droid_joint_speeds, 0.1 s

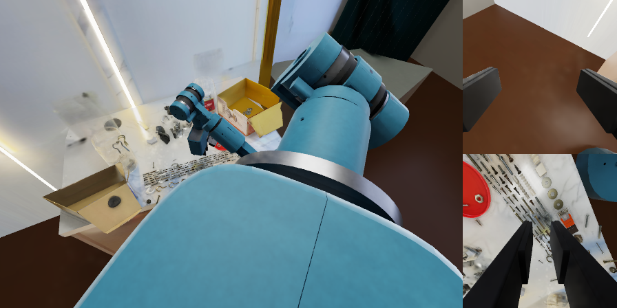R joints 118 -90 87 99 -1 -125 -11, 364 -482 126, 2 -2 -100, -23 97 -3, 16. L joints -79 -88 105 -102 18 45 -21, 527 426 45, 74 2 -67, 0 -100 -3, 72. Torso joints 343. Base. Head -63 54. Camera 27 -56 841, 26 -52 -81, -89 -45 0

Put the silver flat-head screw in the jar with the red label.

[-0.19, -0.37, -0.39, -0.19, -0.16, 0.31, 0.09, 0.79, 0.00, 0.00, 0.00, 0.00, 0.00, 0.00, 0.00, 0.00, 0.000, 0.000, 0.000, 0.00, 0.00, 0.00]
